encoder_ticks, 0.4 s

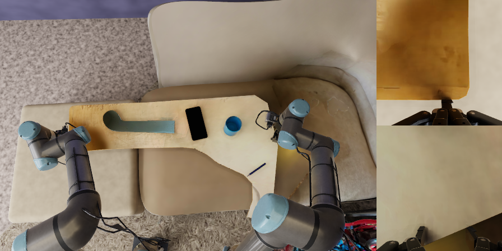R joints 75 -60 92 -118 -91 85, 638 -291 53, -6 1 -100, 98 -18 -6, 62. L joints 125 -60 92 -123 -91 -67, 454 724 54, 1 -1 -100, -98 -22 -1, 1. Camera 243 96 1340, 29 3 -96, 11 -99 0
2896,1363,3094,707,1018,3013,62,3472,1367,3098,654,1012,1281,1

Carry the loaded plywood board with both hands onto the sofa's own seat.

2885,1369,3083,714,1021,2999,62,3455,1354,3115,653,1008,1264,0
